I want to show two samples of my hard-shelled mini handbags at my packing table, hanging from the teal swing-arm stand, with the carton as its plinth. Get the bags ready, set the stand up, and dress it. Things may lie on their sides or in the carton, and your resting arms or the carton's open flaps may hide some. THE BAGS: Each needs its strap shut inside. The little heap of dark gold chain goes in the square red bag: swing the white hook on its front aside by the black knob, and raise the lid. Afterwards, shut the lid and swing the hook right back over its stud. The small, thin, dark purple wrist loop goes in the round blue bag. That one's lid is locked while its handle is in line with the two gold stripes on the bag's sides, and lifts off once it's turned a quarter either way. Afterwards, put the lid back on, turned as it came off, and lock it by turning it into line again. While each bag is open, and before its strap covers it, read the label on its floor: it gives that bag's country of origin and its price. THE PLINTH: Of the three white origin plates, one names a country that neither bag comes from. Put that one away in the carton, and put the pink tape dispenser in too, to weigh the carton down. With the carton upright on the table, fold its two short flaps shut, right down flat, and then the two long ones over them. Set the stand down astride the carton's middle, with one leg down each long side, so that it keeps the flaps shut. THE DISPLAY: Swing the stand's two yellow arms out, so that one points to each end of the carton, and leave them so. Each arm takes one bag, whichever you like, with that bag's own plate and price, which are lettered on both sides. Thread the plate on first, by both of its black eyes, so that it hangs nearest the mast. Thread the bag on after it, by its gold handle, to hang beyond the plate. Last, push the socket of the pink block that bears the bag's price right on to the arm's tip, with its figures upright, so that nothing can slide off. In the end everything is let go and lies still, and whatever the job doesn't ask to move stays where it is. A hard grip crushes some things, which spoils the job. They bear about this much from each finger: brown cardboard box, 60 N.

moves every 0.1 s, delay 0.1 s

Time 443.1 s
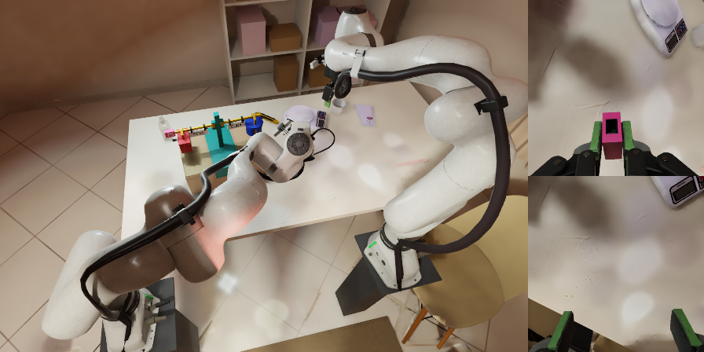C554 R571691479500600500566500575085e617605369 L539722444515578560569448550017e458646317

L486463523483483483490
L487462524483483484490
L487462524483483484490
L488463526484483484490
L488464527484482485490e487499530
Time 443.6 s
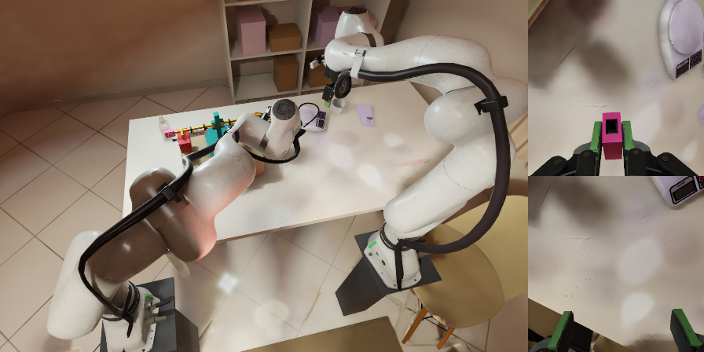C554 R571691479500600500566500575085e617605369 L529714451516587546545452575017e452640325

L488467528485482485490e488503531
L489469529485482485490
L488473532486482486490
L488477534487483486490
L490482537487483486490
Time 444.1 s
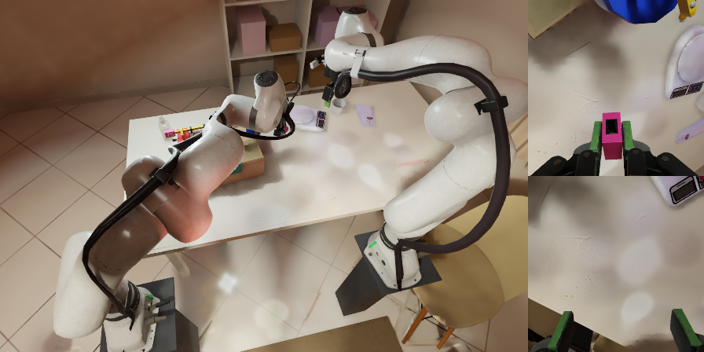C554 R571691479500600500566500575085e617605369 L521708459521593531516465592017e448640335

L491487539487483486490
L492491540487483485490
L492493541488483486490
L497492532493488489490
L498491530493490491490
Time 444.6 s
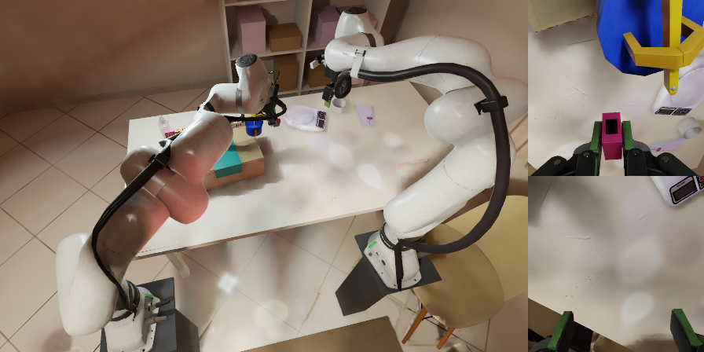C554 R571691479500600500566500575085e617605369 L514708469530593519488484598017e443644347

L500489527494491491490
L500488526494492491490
L500487524496494493490
L498486520498496494490
L497485516499498495490
